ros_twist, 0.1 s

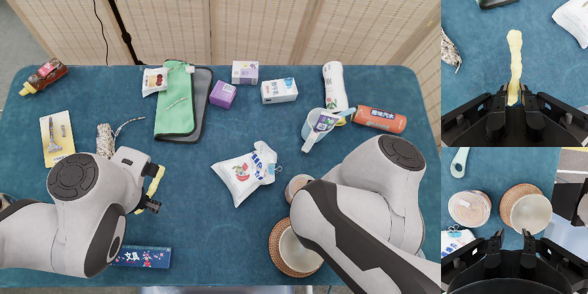R 321 -231 134, -16 19 -97, -99 0 16, 34. L 369 157 128, 8 -3 -100, -37 -93 0, 19. Camera 233 -33 834, 37 0 -93, -1 -100 0

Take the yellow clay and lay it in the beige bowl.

right_twist: {linear: {x: -0.027, y: 0.022, z: 0.074}, angular: {x: 0.54, y: -0.27, z: -0.02}}
right_gripper: {position: 0.037}
left_twist: {linear: {x: -0.132, y: -0.207, z: 0.056}, angular: {x: 0.00, y: 0.00, z: -0.93}}
left_gripper: {position: 0.000}
